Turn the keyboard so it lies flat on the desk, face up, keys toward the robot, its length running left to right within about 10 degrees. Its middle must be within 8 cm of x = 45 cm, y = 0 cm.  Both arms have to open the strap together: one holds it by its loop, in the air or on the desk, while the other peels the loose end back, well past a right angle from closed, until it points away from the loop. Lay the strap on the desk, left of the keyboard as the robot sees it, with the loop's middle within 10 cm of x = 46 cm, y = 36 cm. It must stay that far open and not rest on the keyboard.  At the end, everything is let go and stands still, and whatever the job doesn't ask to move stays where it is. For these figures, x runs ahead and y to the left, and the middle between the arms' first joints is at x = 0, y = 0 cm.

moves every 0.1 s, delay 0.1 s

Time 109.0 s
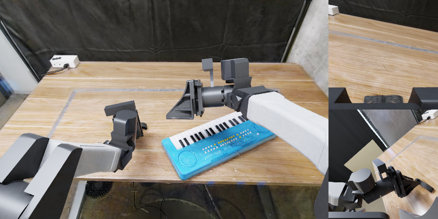C546 R504599345404523515526559576060 L471640370491536593598487515031

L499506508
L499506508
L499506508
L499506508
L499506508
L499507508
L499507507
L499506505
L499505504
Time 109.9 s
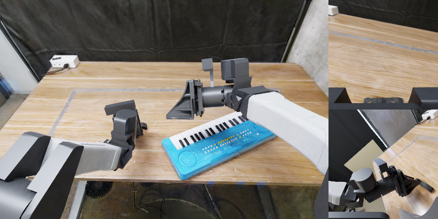C546 R504599345404523515526559576060 L471641371491536593598487515031

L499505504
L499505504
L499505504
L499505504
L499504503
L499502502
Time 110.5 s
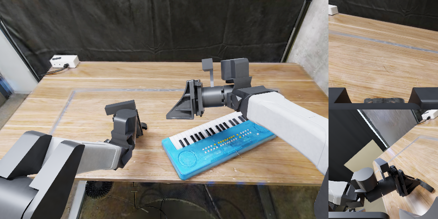C546 R504599345404523515526559576060 L470642371491537593598487514031

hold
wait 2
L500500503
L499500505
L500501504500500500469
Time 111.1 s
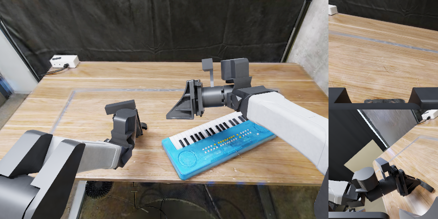C546 R504599345404523515526559576060 L470642372491537593598488514031

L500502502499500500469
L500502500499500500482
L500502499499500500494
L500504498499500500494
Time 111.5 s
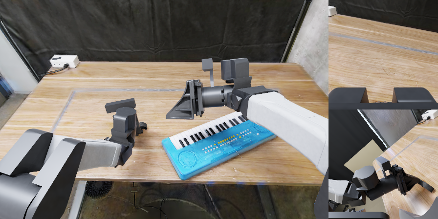C546 R504599345404523515526559576060 L470641373492536593598487514007

L500504498499500500494
L500495497
L500486495
L500470495497501499494
L501455494495502498494
L503447489490504494494
